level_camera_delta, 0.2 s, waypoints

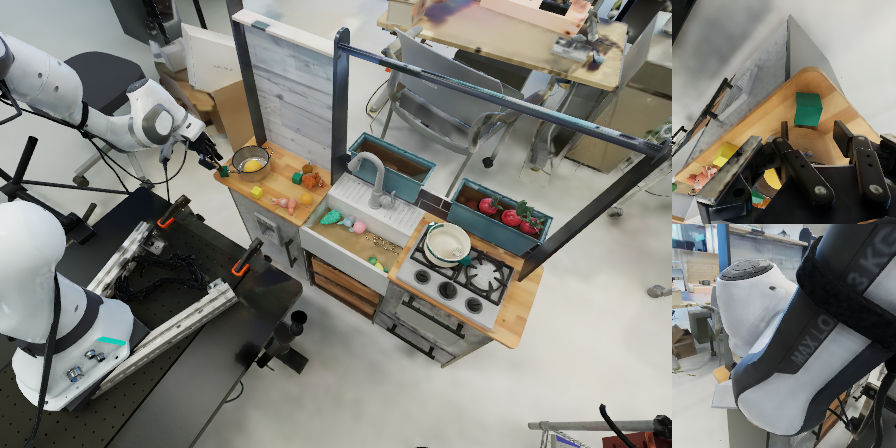R -403 870 786, 35 94 4, -24 5 97, 52. Camera 926, 0 85 53, 100 0 0

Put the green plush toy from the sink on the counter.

R510451441492494505501
